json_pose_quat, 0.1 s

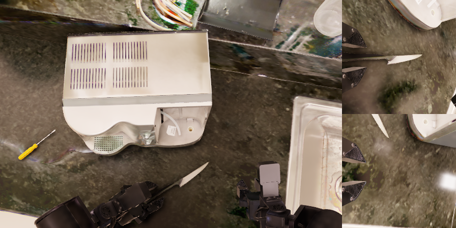R 329 -187 88, 45 12 -88, 26 -97 0, 33. L 262 68 22, 41 -50 -77, -77 -63 0, 35. Camera 172 7 1138, 29 5 -96, 18 -98 0
{"right": {"position": [0.329, -0.187, 0.088], "rotation": [0.032, -0.962, -0.125, -0.240], "gripper": 0.033}, "left": {"position": [0.262, 0.068, 0.022], "rotation": [0.146, 0.849, -0.403, 0.310], "gripper": 0.035}}

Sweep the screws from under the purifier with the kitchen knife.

{"right": {"rotation": [0.031, -0.962, -0.125, -0.240], "gripper": 0.034}, "left": {"position": [0.261, 0.069, 0.018], "rotation": [0.146, 0.849, -0.403, 0.308], "gripper": 0.034}}
